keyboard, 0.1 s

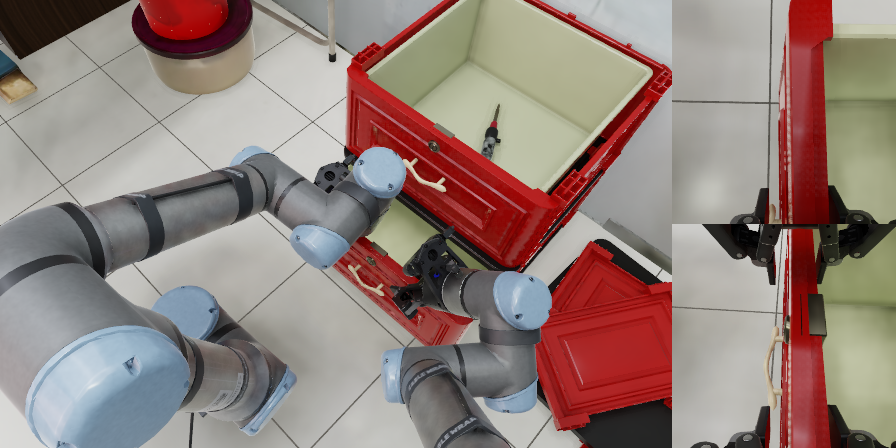R 128 913 409, -42 79 45, 67 -5 74, 41. L 24 913 505, -13 97 19, 68 -5 73, 42. Camera 1119, 0 86 51, 100 0 0

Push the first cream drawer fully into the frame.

-
